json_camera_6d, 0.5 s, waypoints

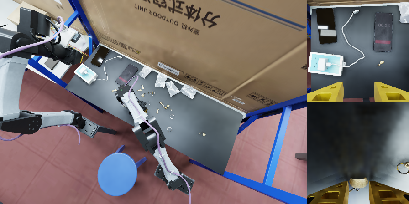R -60 75 846, 36 46 81, 50 -83 25, 16. L -335 -205 604, 24 -16 96, 86 48 -13, 25. Camera 847, 1 -28 -96
{"right": {"position": [-0.060, 0.075, 0.846], "rotation": [-0.790, -0.316, 0.526, 0.497, -0.832, 0.247], "gripper": 0.016}, "left": {"position": [-0.335, -0.205, 0.604], "rotation": [0.442, -0.859, -0.258, 0.865, 0.485, -0.133], "gripper": 0.025}}

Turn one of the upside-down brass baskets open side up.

{"right": {"position": [-0.059, 0.067, 0.798], "rotation": [-0.862, -0.379, 0.338, 0.471, -0.845, 0.253], "gripper": 0.013}, "left": {"position": [-0.335, -0.205, 0.603], "rotation": [0.442, -0.859, -0.258, 0.864, 0.485, -0.133], "gripper": 0.026}}
